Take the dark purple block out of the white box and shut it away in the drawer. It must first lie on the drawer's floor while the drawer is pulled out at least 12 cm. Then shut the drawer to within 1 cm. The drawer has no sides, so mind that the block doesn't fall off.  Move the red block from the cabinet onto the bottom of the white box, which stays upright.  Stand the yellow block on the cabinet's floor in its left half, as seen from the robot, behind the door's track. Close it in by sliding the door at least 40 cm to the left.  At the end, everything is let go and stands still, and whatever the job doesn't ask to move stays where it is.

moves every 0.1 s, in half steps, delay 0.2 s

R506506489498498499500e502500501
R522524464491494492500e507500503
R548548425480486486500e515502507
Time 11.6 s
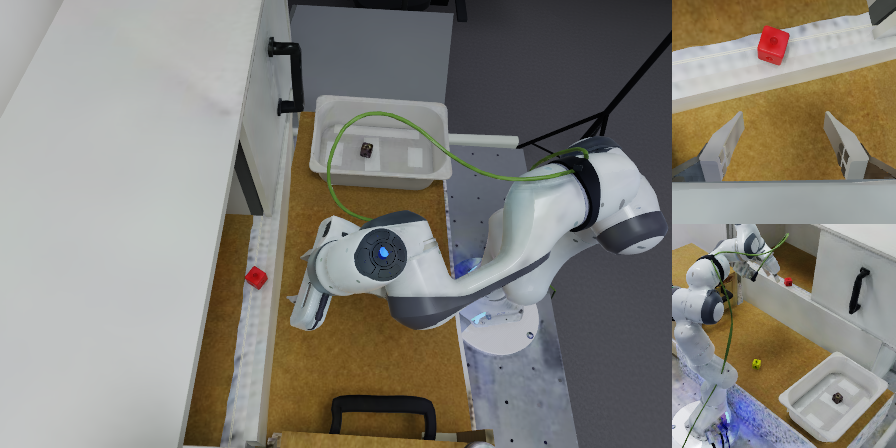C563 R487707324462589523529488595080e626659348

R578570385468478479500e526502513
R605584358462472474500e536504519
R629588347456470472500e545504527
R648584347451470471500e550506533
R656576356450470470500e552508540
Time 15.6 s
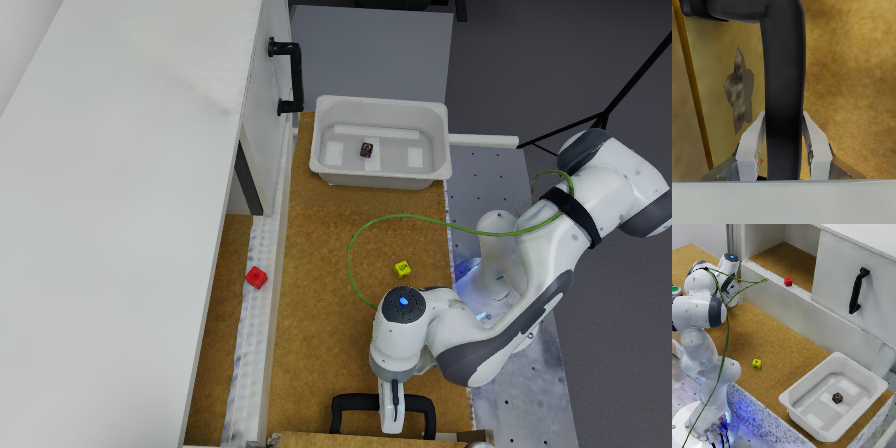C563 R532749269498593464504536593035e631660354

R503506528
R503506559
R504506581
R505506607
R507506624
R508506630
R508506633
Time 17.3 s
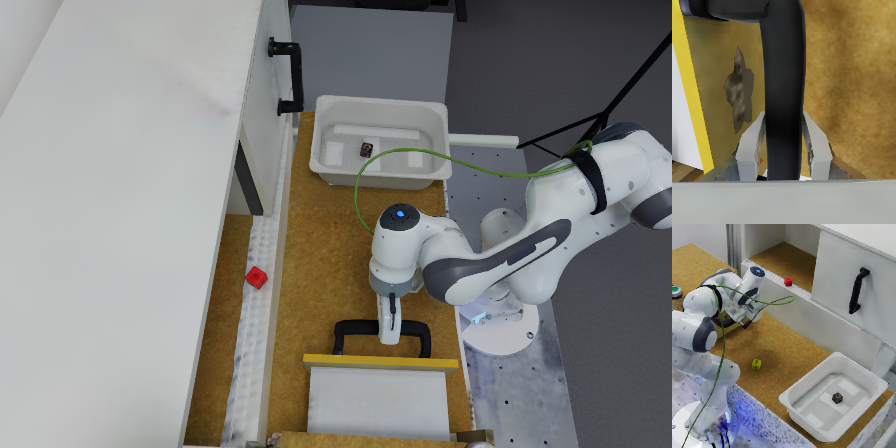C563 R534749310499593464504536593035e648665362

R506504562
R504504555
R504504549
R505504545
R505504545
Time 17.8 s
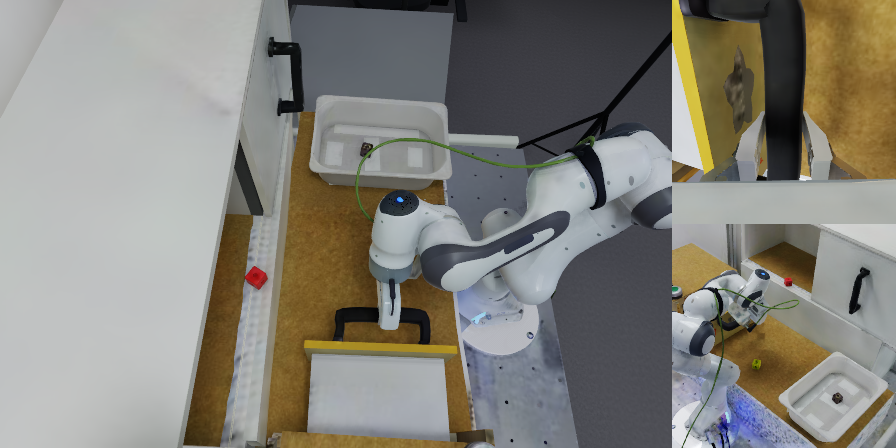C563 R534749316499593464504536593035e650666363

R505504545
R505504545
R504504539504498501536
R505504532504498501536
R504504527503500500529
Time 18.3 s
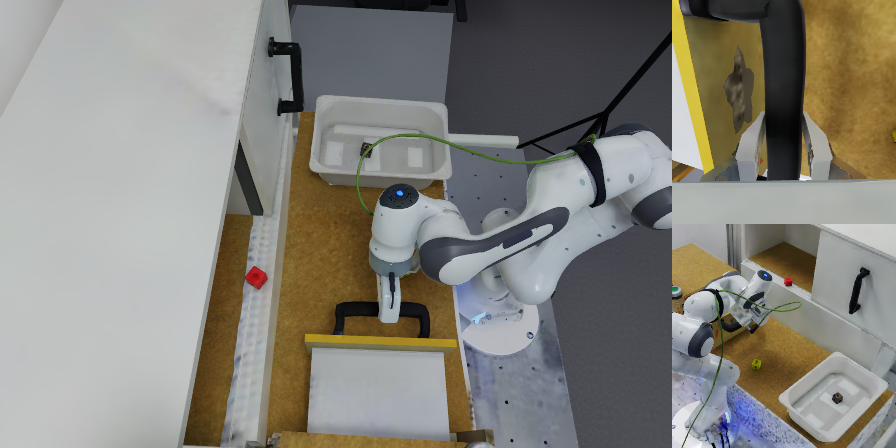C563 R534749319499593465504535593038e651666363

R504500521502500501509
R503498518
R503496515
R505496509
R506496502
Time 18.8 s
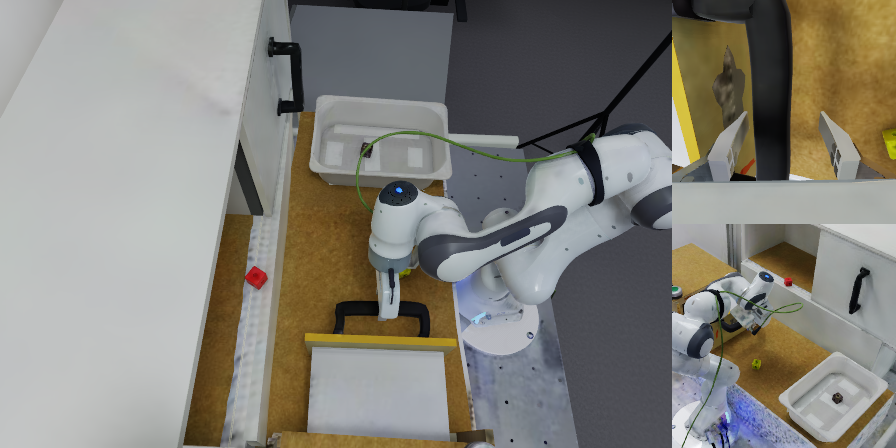C563 R534750323499594466503534594070e651667363

R506496499
R504498498
hold
hold
hold
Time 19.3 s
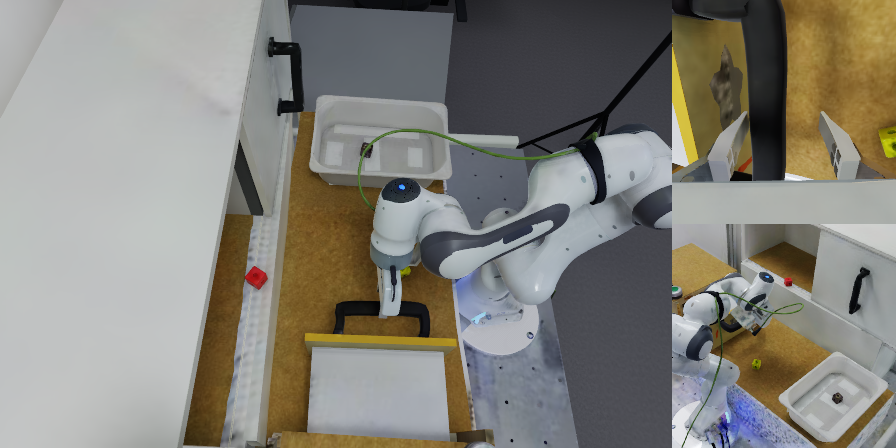C563 R535750324498594466503534594070e653667364

hold
R500470510501500498510
R501438521501500498510
R497410544500502500505
R492394563
R492422583503506500500
R490454592506508499500
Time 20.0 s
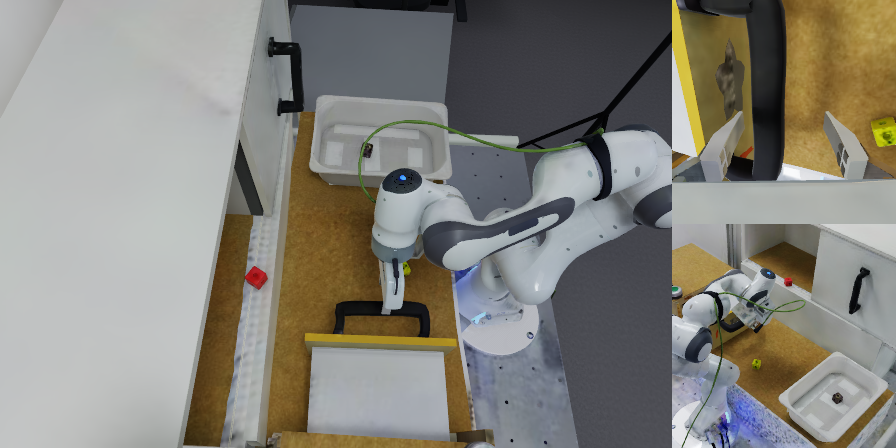C563 R536741328499594466502534594079e654668364

R488482594507506498500
R487498595507504498500
R486504597507504498500
R483504597507504498500
R481506596508504496500
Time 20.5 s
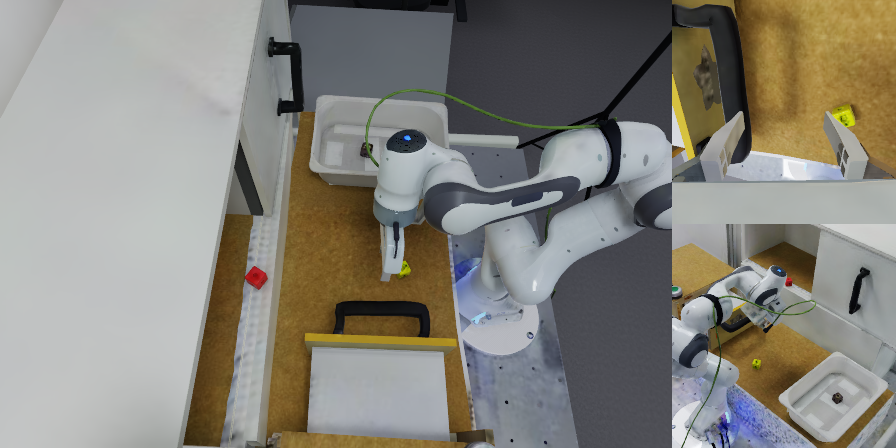C563 R535736346497595469507531595079e657669364

R480504597508504496500
R480504597507504495500
R479504599507504495500
R481504600508504496500
R479506599508502496500
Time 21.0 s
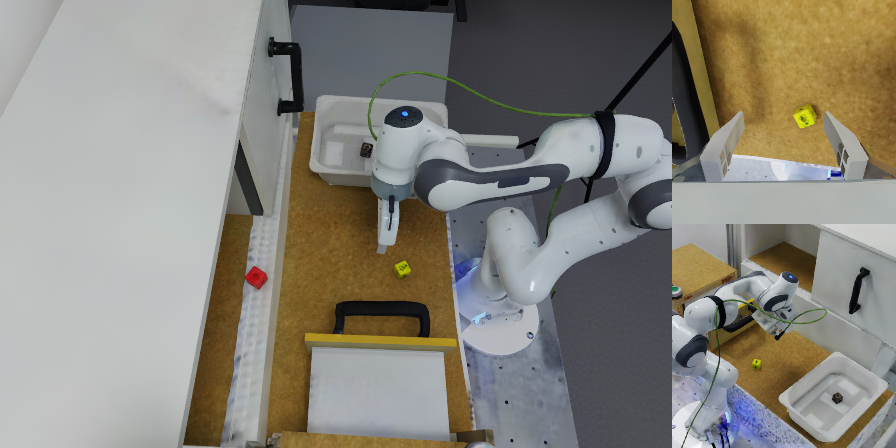C563 R534738364497596473511527596079e655668363

R478506600508502496500
R478506600508504496500
R476504602508504496500
R477504605508504496500
R474506605507504498500
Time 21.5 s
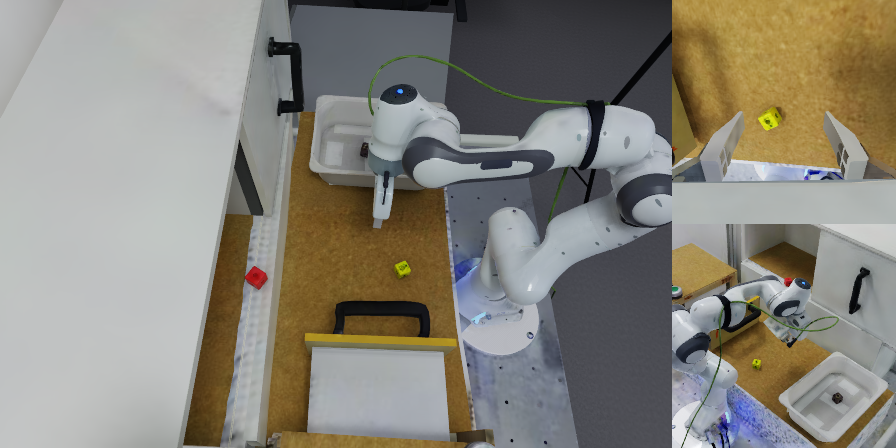C563 R534740380497597477514523596079e650666362

R474506605508504499500
R473508607508504499500
R471508608510504498500
R470508607511504499500
R469508608511504499500
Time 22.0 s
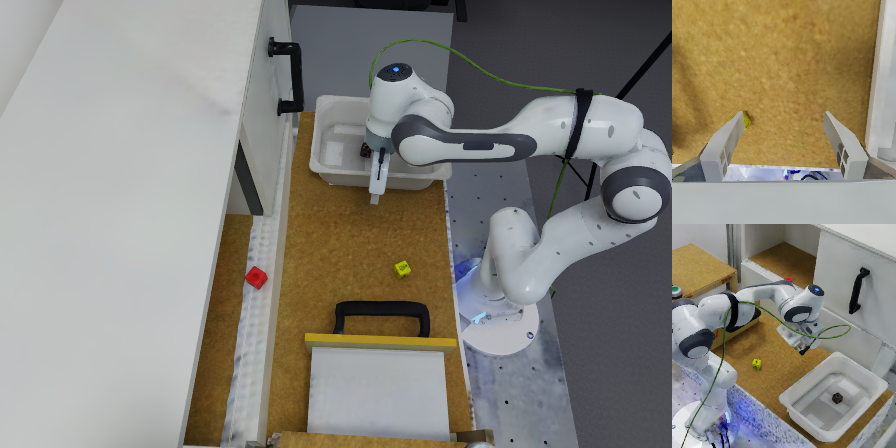C563 R533741400498598480518520596079e643663363

R467508610511504499500
R467508610511502499500
R468510613511502499500
R469512614511504499500
R469514614511504499500
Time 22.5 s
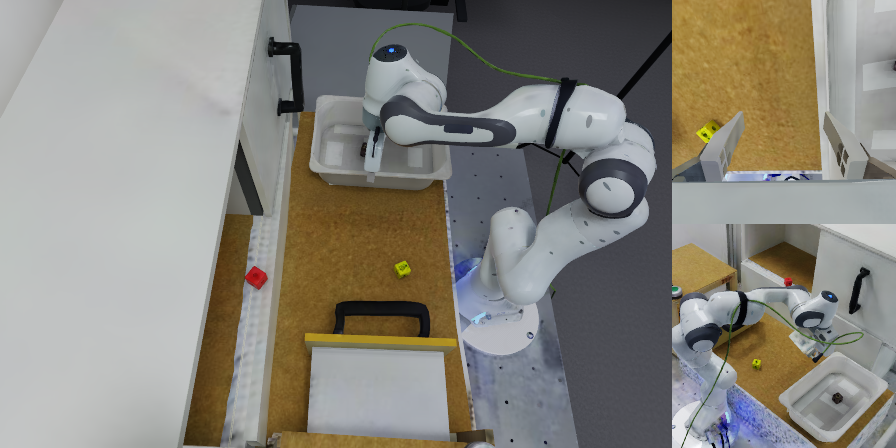C563 R532743416498599484521516597079e634661364

R469518611511504499500
R467522610511504499500
R465526606510504500500
R464536602509504502500
R463544599509506502500
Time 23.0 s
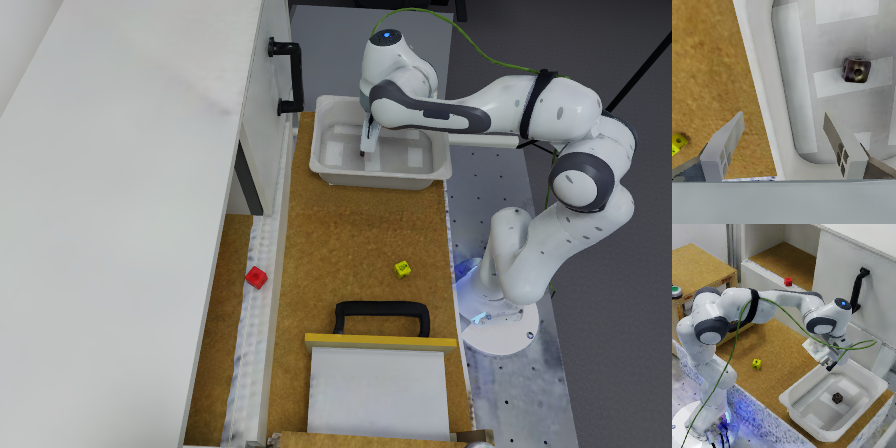C563 R532746436500600491524509597079e622660366

R465548597509506502500
R468562587507506501500
R469568576507504501500
R471570564507504501500
R471560554507502501500
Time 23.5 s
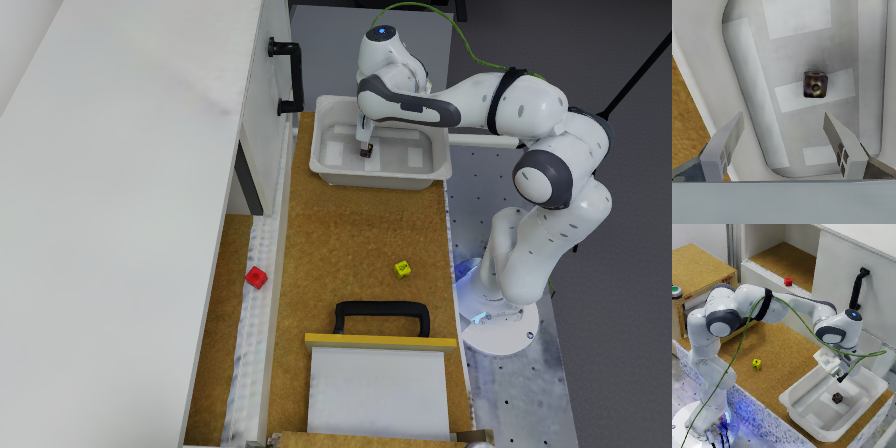C563 R531754450500600494528505596079e610661368

R472550544506502502500
R473540540506502505500
R475534534506502505500
R476530529503502505500
R477526525503502505500
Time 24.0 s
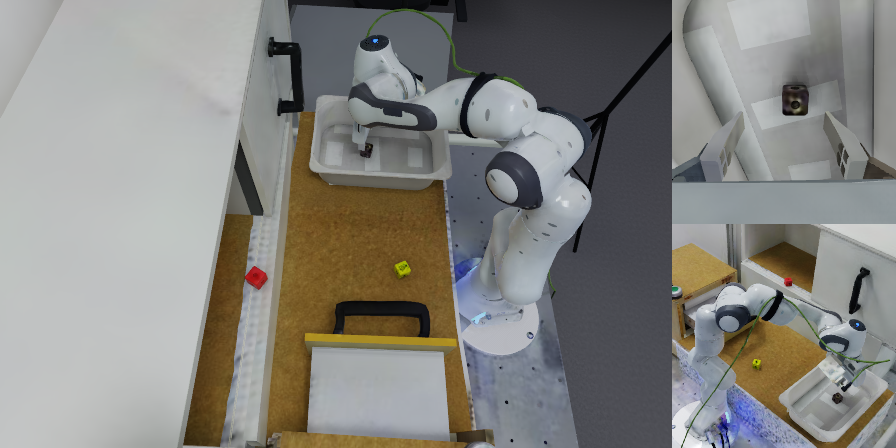C563 R530765457502600498530501595079e599663369

R478520521503500505500
R478518521503500505500
R476520520502500507500
R476522520502502507500
R478522521503502505500
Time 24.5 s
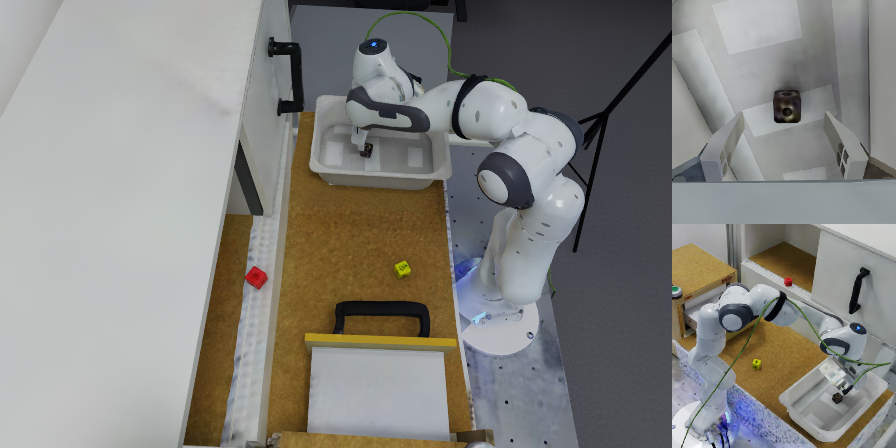C563 R530768459503600499530500595079e596664370

R478518518
R477514515
R477510512502500507500
R477506512502500507500
R482506509
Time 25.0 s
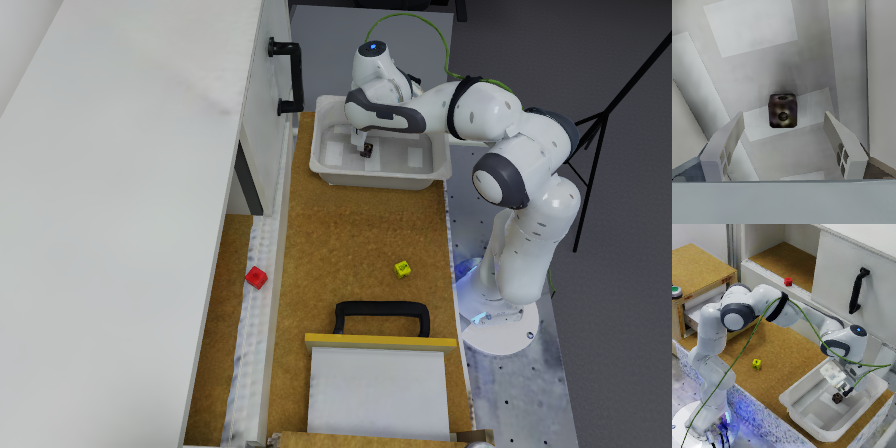C563 R530770460503600500531500595079e595664370

R487504507
R492502504
R494500501
hold
hold
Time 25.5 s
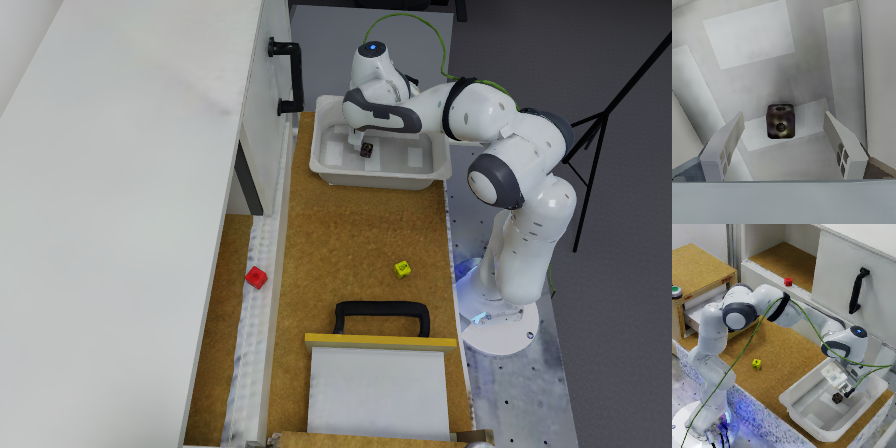C563 R528771462500600500531500595079e593665370

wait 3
R513526493
R527552489
R531562487
R533564485
R527558486
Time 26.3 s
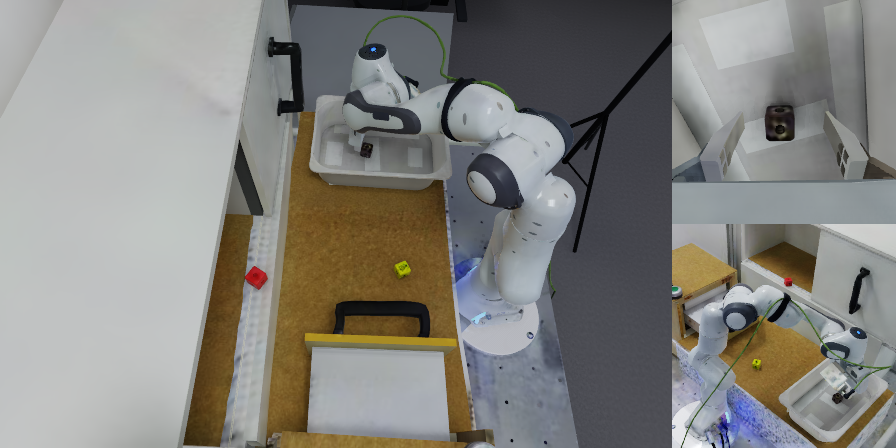C563 R530775462500600501531499595079e592665370

R519542487
R512528489
R508516491499500502460
R503508493499500502460
R502506494499498502460
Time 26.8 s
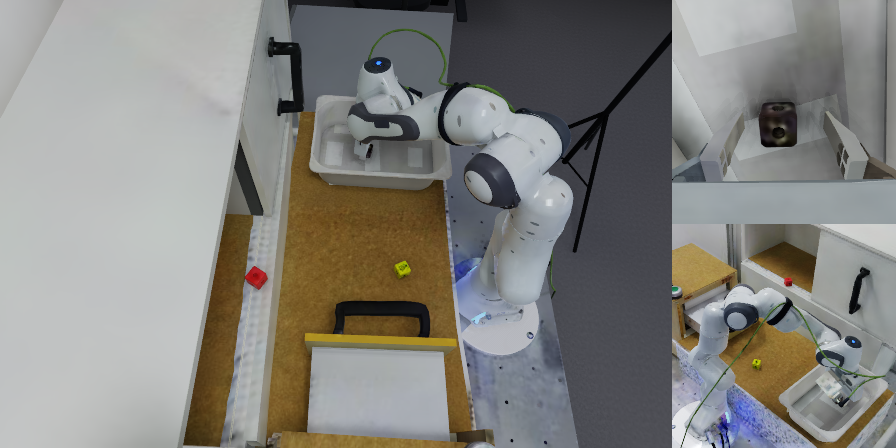C563 R533782460501600500531500595064e592666371

R502506494499498502460
R502506494500500500467
R502506494500500500467
R502506494500500500467
R502474491
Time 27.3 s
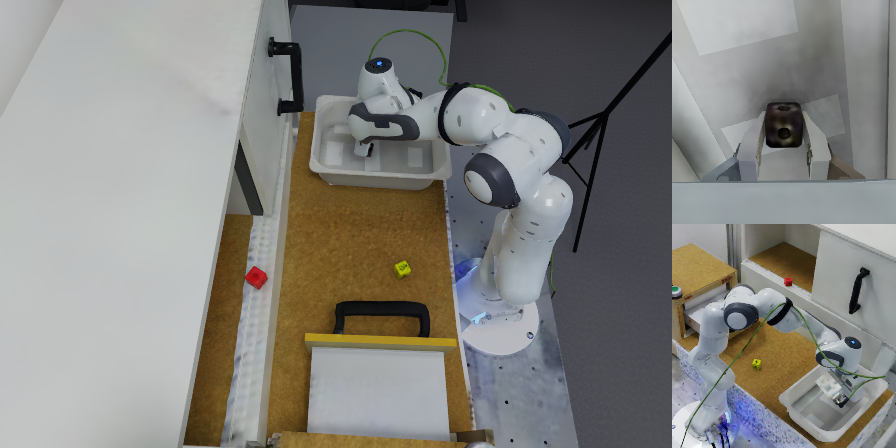C563 R533782460500600500531500595034e592666371

R502444488
R503400484
R505360478
R506330477
R509318476
R514336480
R515360484
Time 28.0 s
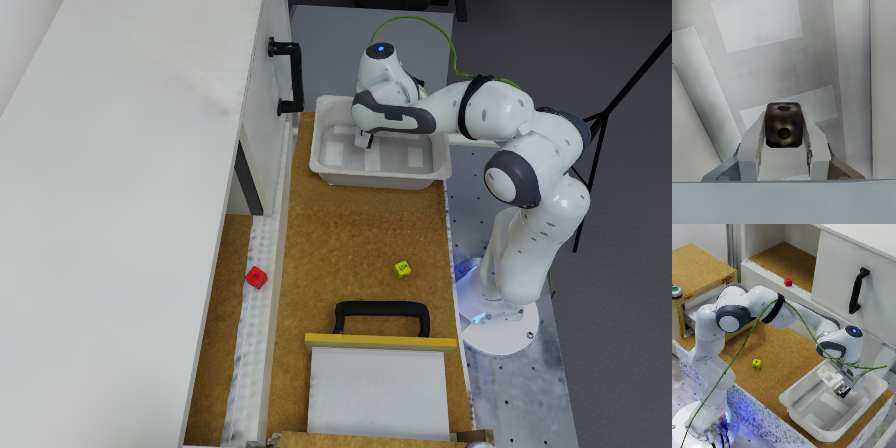C563 R532766458499600500529500596034e601663369

R514408489501504493490
R515448494502504491490
R514476499502504491490
R514486499502506488490
R514488501502506488490
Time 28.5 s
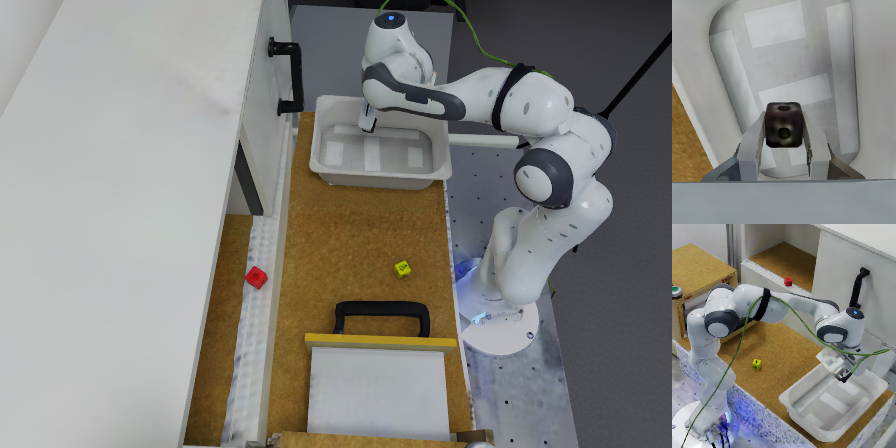C563 R531747456496600499529502596034e612661368

R514488501503506490490
R510486503502504494490
R506488502
R506492502
R504496501
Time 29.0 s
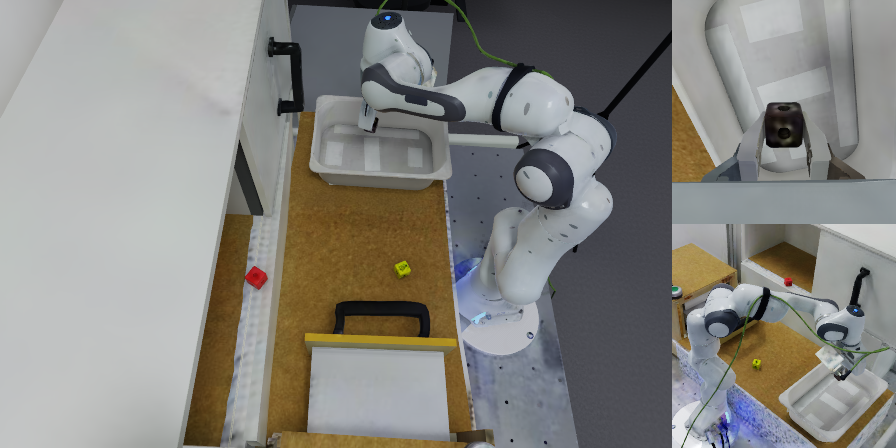C563 R533746456499600500531500595034e612661368

hold
hold
hold
hold
hold
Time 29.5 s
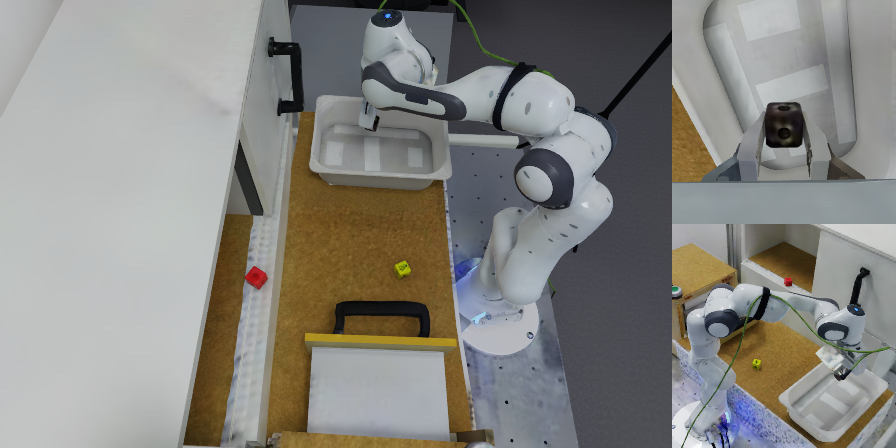C563 R533745456500600500531500595034e613661367

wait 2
R501498470500498500490
R502496440500496500490
R500492420500494500490
R501488403499494502490
R502486396500494503490
R505486396500494503490
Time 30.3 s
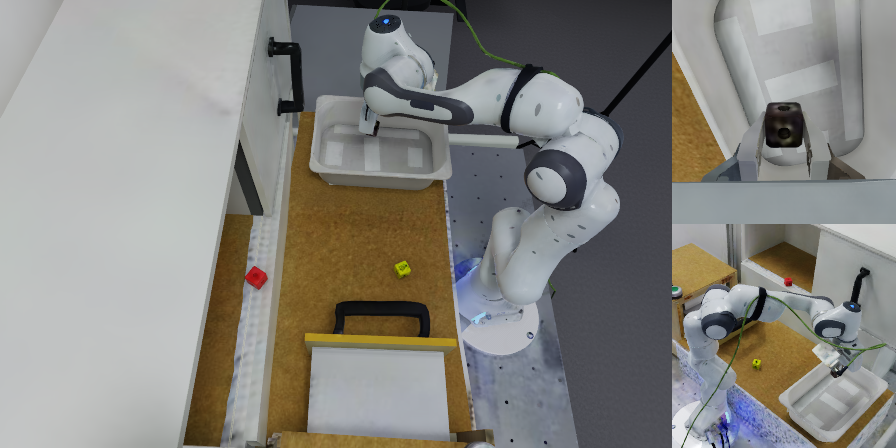C563 R533744448501600500529499596034e618660366

R506488394500494503490
R506488394500494503490
R506490397500494503490
R508490398500494503490
R508490398500494503490
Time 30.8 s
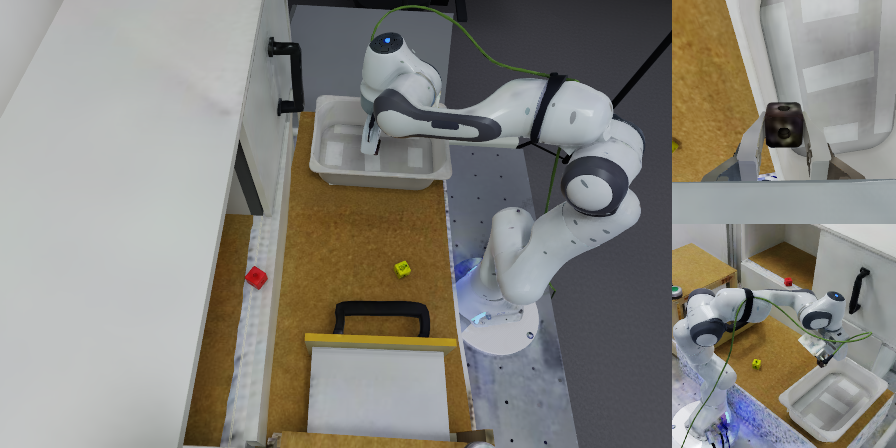C563 R533742431501600500525500597034e630661364

R508490401500494503490
R507488400502494501490
R507488400502494501490
R508490401502494501490
R507490403
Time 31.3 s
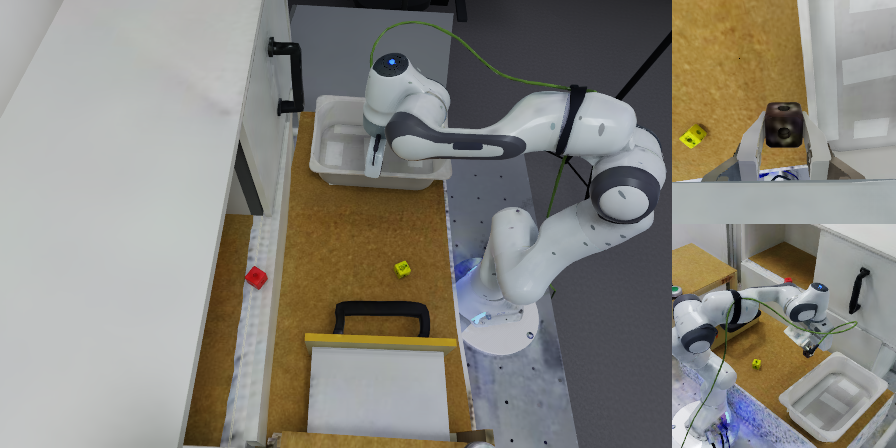C563 R533739411500600499521501598034e641663361

R508490401502496501490
R505490401502494501490
R505490399
R505492396499496502490
R503492394497496500490
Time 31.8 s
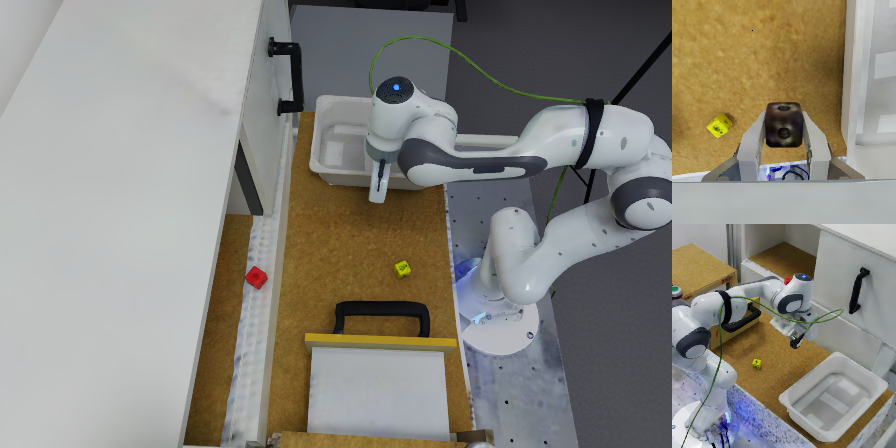C563 R534737393500600501516499599034e649665360

R502492393496496502490
R503492392494496501490
R502492393494496501490
R503492392494496501490
R503492392496496499490
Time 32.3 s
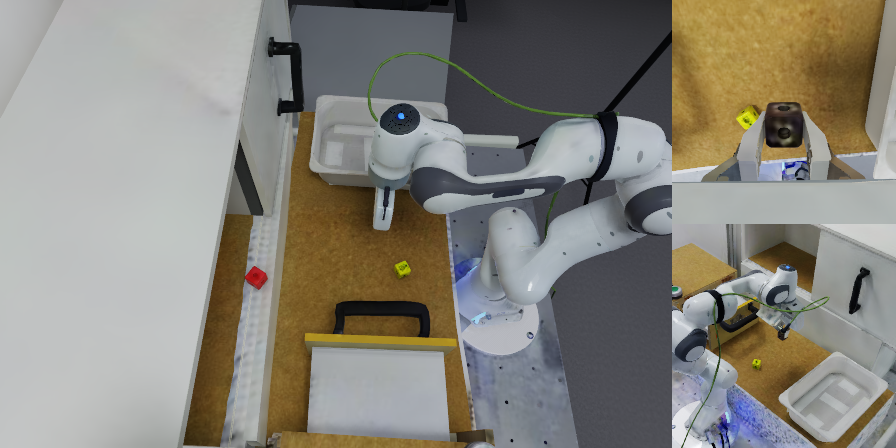C563 R534735377500600502512498599034e653667359

R502492393496496499490
R502492393496496499490
R502492393496496499490
R502494393496496499490
R502494393
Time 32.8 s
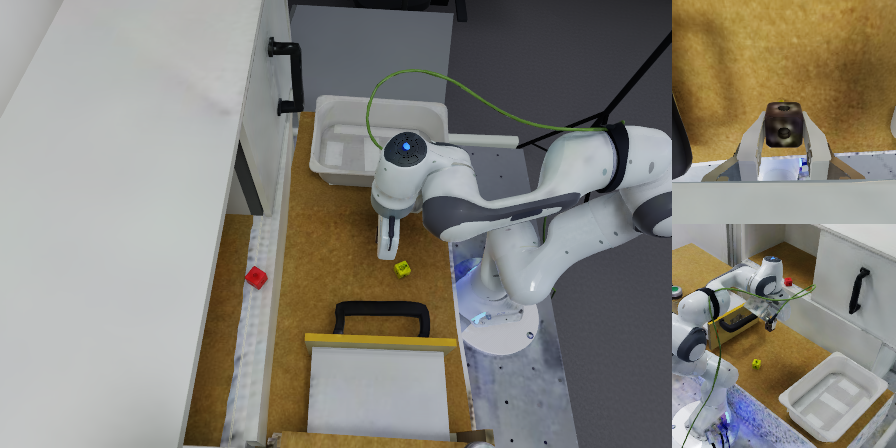C563 R535732357499600502508498600034e655668360

R500494392496498499490
R499494393494498498490
R497494392495498496490
R493492391495498496490
R490492392495498496490
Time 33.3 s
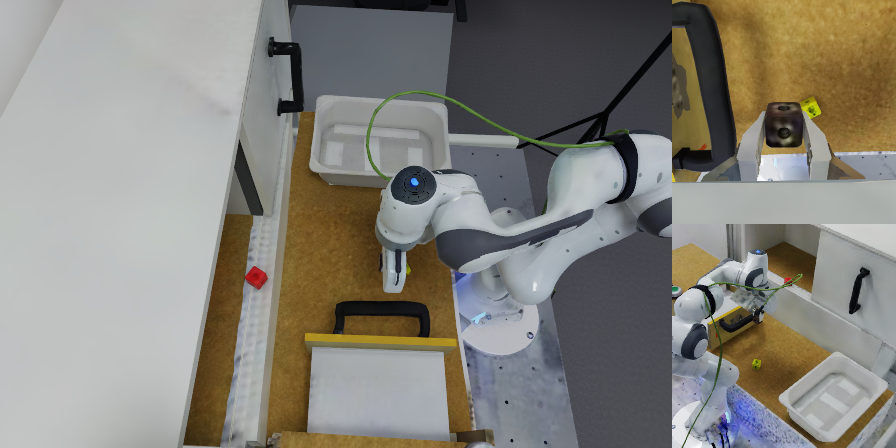C563 R536731339498600502505498600034e654668360

R486494391495498496490
R484496389497500495490
R483498388497500495490
R480500386495500493490
R479502383494500495490
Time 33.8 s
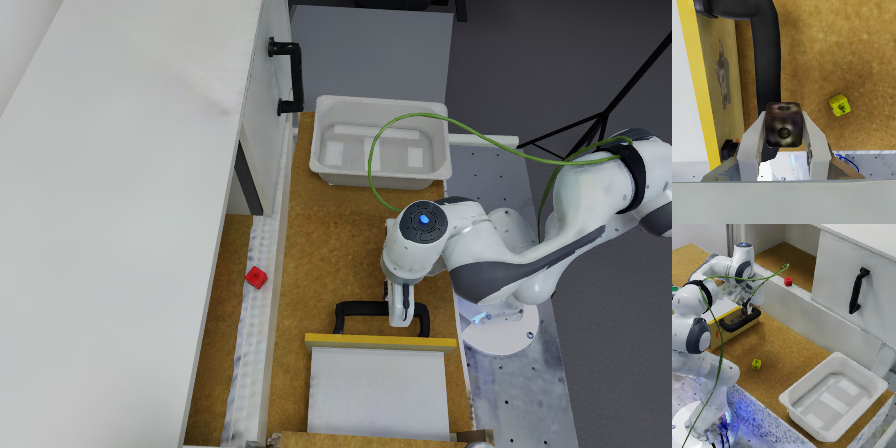C563 R537729322498600502503498600034e651666359

R477502383494502495490
R475504382494502495490
R475504379494502495490
R475506379494502495490
R475522382494502495490
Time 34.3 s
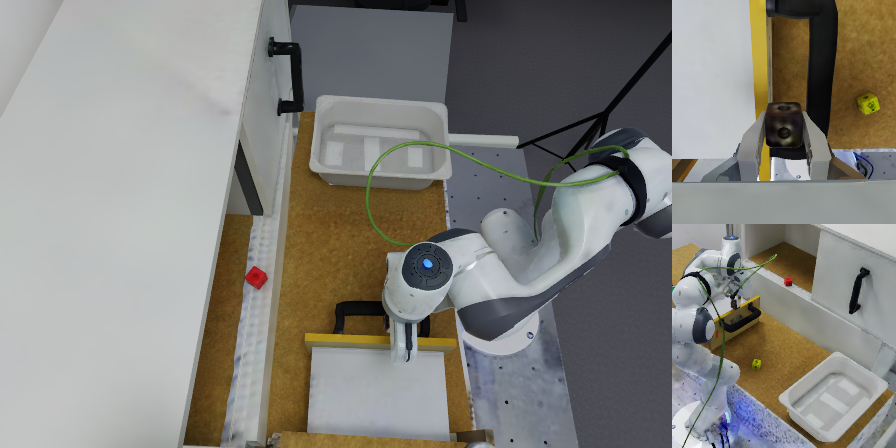C563 R536728304498600503503497600034e645663356

R475538385494502495490
R476550393494502495490
R478572416494502495490
R481582438492502494490
R484586456492502494490
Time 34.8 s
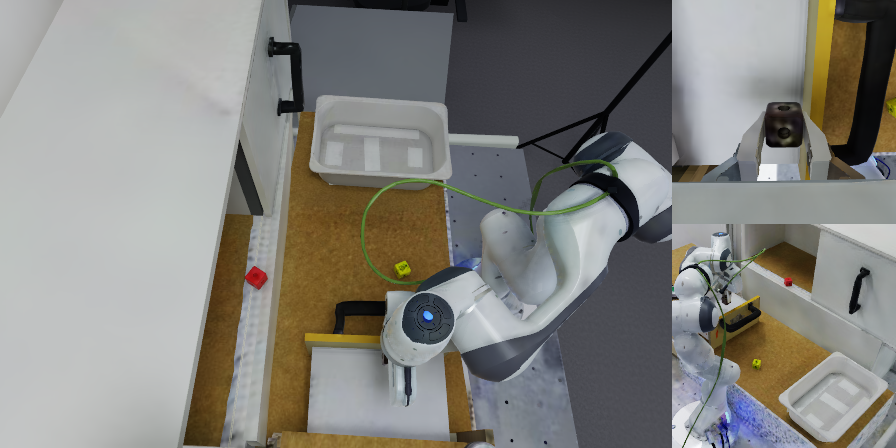C563 R535732289497600503503497600034e637661353

R490578468492502494490
R495570475493502497490
R498558477493502497490
R499550479493502497490
R499544479493502497490
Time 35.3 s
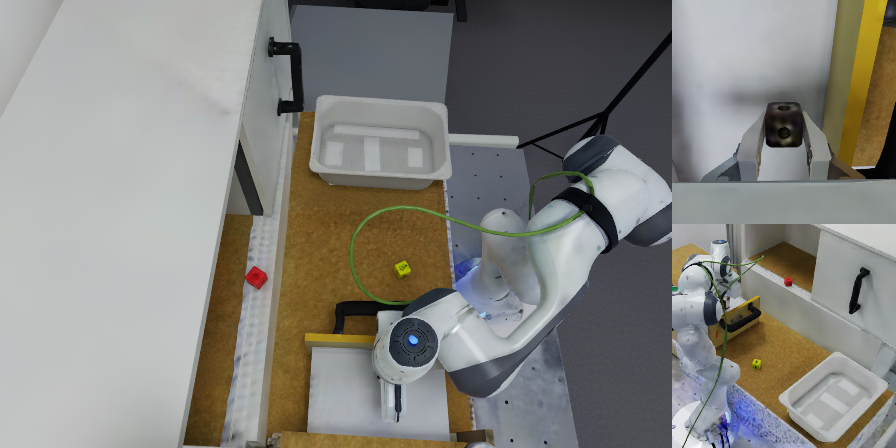C563 R533744285499600503502497600034e631660350

R498540480493502497490
R496534479493502497490
R496534479493504497490
R496534479493504497490
R498536480493502497490
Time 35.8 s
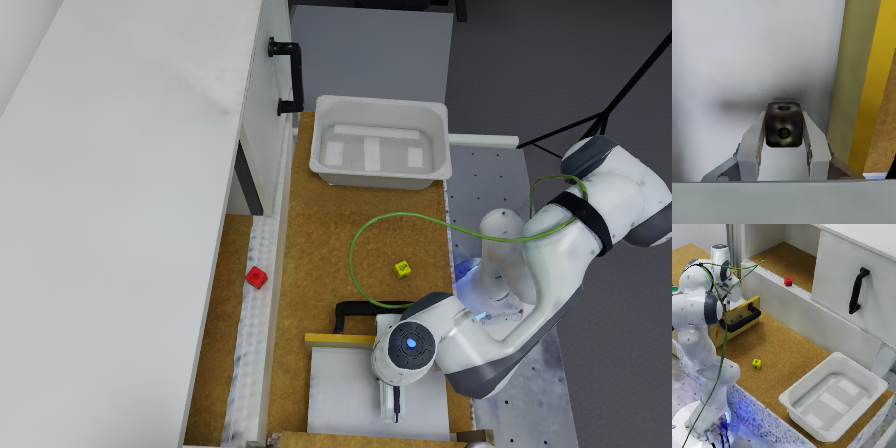C563 R533749285498600503502497600034e631660350

R498534480493502497490
R498528480493502497525
R498522480493502497525
R498518480493502497520
R498518480493502497500
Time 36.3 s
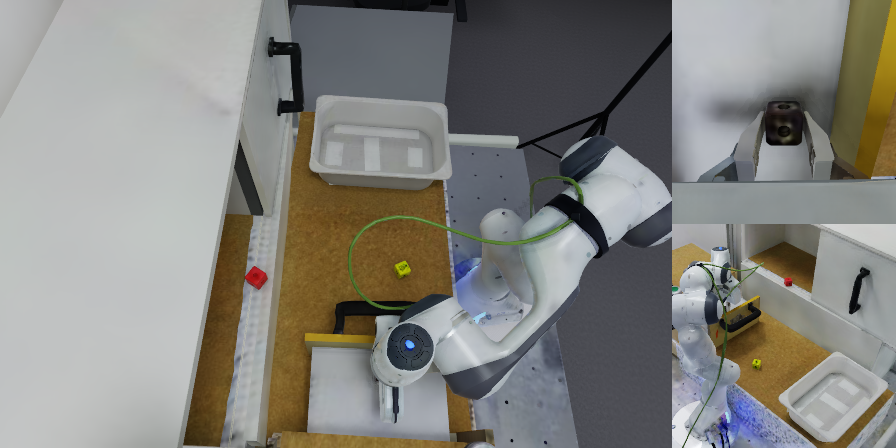C563 R533751285498600503502497600046e630660349

R497516485495502496500
R496512492
R494506498
R494500501
R497496500
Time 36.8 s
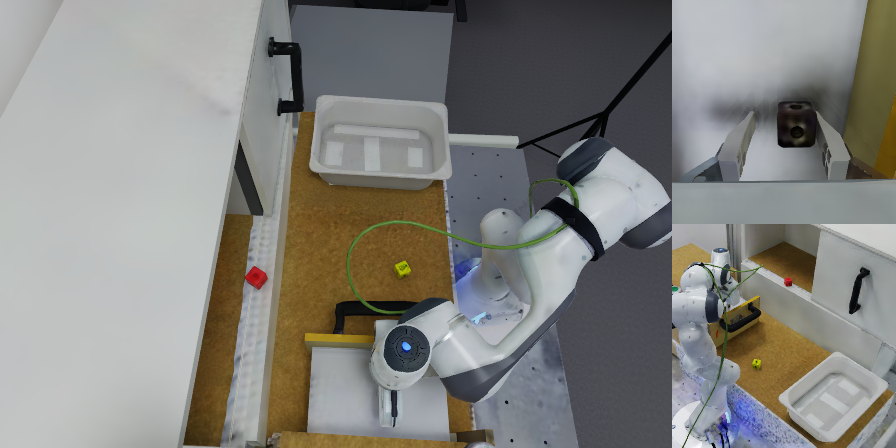C563 R533754282500600500503500600057e628659349

R498494499
R498494499
R500494500
hold
hold
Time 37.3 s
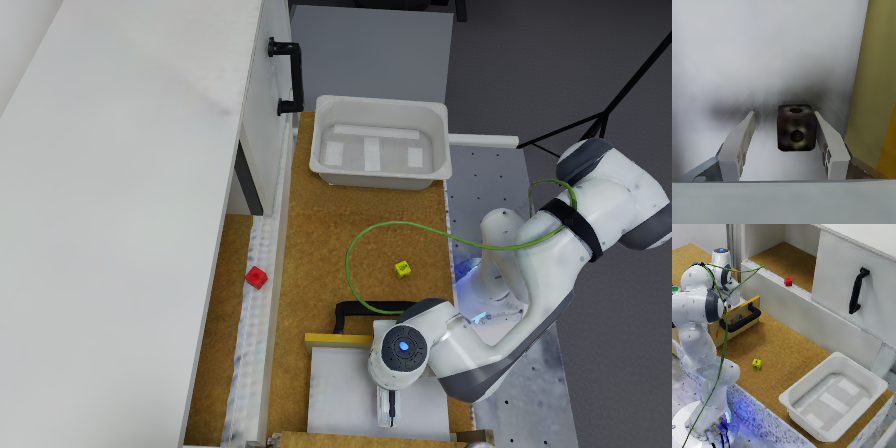C563 R533754282500600500504500600057e628659348

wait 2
R503466503
R503434503
R502390510
R505360517
R506372546
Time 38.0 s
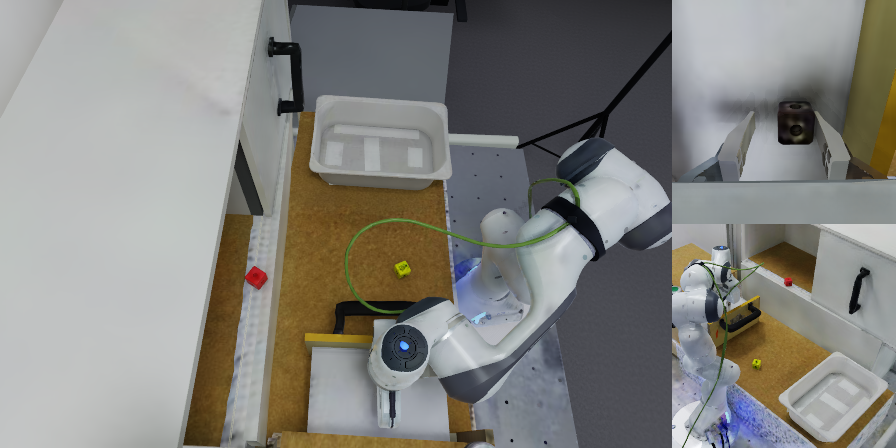C563 R532747281500600500503500600057e630660349

R507398570
R508442592
R509476603
R510496606
R513508608
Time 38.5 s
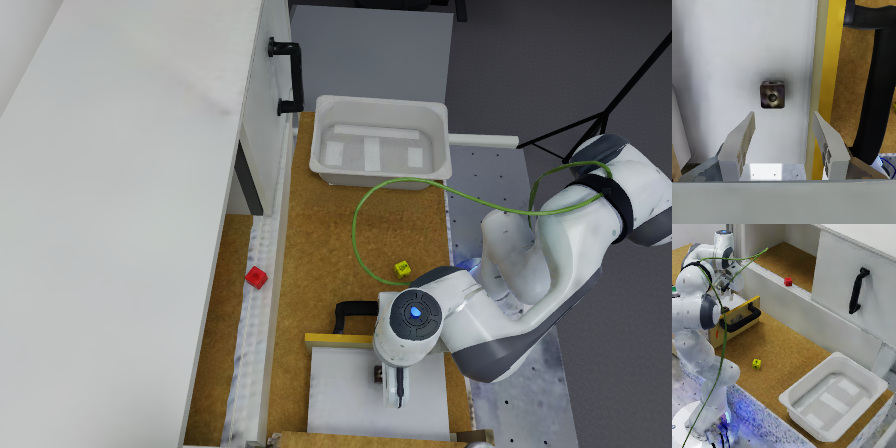C563 R532729290500600500503500600057e636661351

R514512612
R517512612
R518512615503500503522
R518514618505500504522
R518514615506500502510
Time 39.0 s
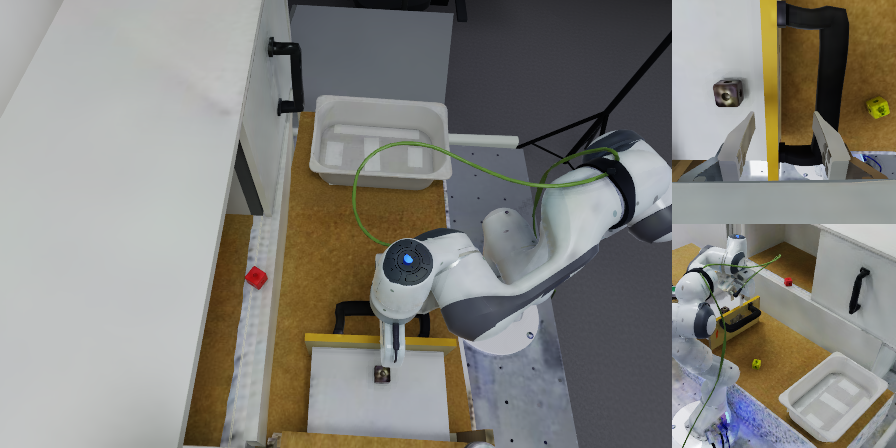C563 R533729309501600498503502600069e643663355

R519516616506500502500
R519516613
R517518612
R517528609
R517540606
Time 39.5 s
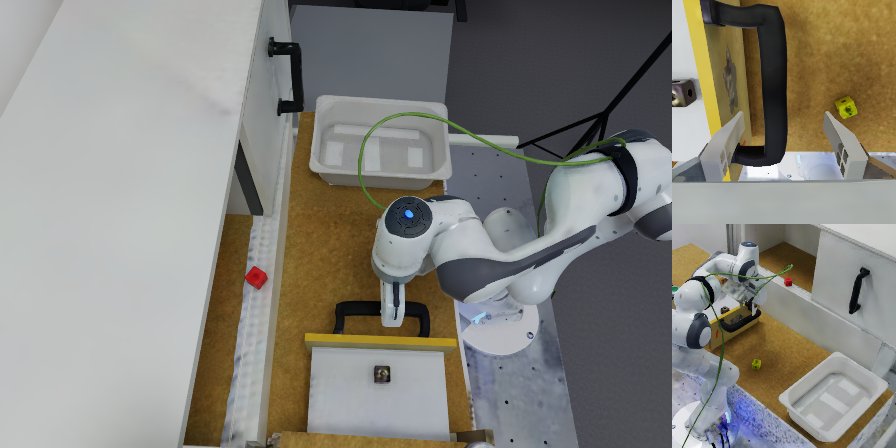C563 R534730326500600498504502600079e649665357

R517546599
R512568574
R507586552
R503596534505498504500
R503590515505498504500
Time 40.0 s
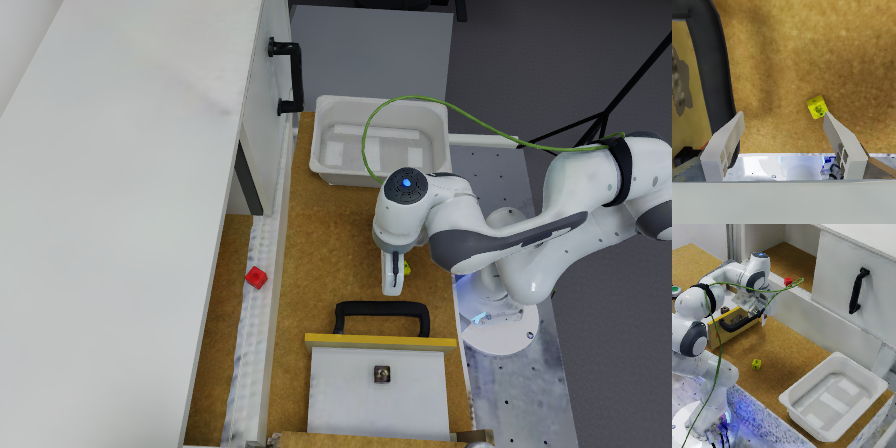C563 R536738342502600498504502600079e654667358

R500578503505498504500
R497554487505498504500
R496536473505498504500
R494522459
R493514451
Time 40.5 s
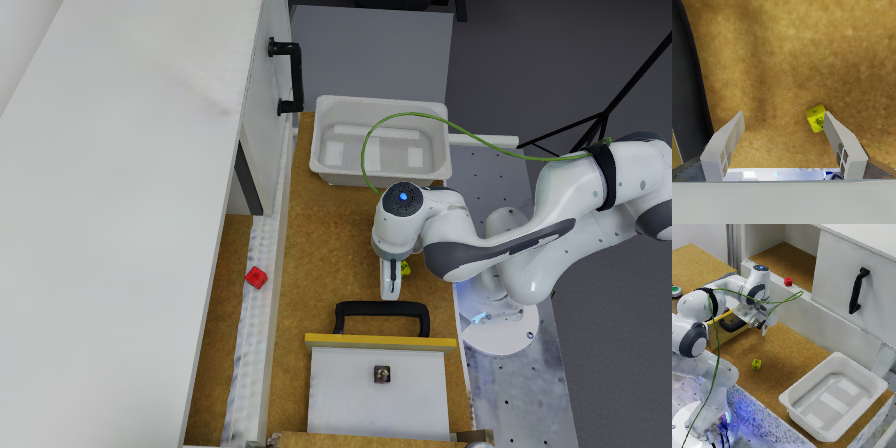C563 R537749342501600498504502600079e654667358

R493512430
R493512414
R492510418
R492510406
R491510397
